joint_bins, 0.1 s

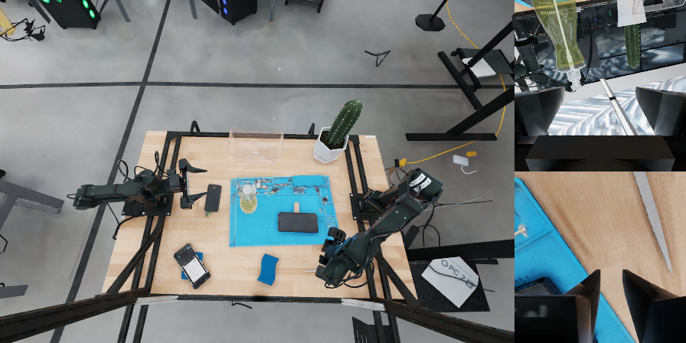R joints 47 98 57 -45 8 -109, -202 -239 60, 3 15 -99, -91 40 3, 19. L joints 7 0 0 0 -3 9, 35 220 192, 16 -99 0, 97 15 16, 80. Camera -247 24 929, 41 0 -91, 2 -100 1

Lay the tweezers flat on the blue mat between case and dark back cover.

136 131 131 128 129 122 58 128 128 128 128 128 128 255
